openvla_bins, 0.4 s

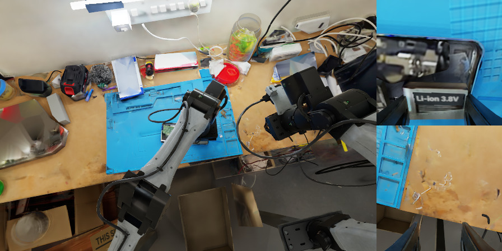R 249 -2 608, -10 10 99, 91 -40 14, 39. L 41 41 713, 5 37 93, 100 -6 -3, 50. Camera 712, 0 -32 -95

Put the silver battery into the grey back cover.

128 128 128 128 128 128 100 129 128 128 128 128 128 113
